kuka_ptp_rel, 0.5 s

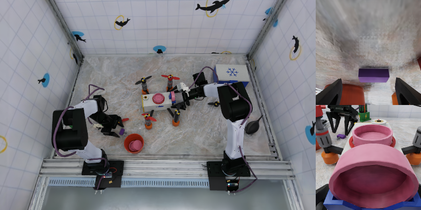R joints 16 123 70 -10 -75 -62, 353 -37 81, -15 96 -24, 99 15 0, 91. L joints 4 91 42 -53 28 -67, 188 242 24, -14 -48 -86, 97 -25 -2, 59. Camera -172 14 950, 49 2 -87, 1 -100 -2

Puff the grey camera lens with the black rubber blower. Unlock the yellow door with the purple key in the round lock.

R: PTP_REL {A1 1.64, A2 0.29, A3 -0.97, A4 3.87, A5 0.27, A6 4.86}
R: GRIP(92.4)
L: PTP_REL {A1 -0.18, A2 0.15, A3 -0.51, A4 0.37, A5 -0.12, A6 -0.08}
L: GRIP(60.4)
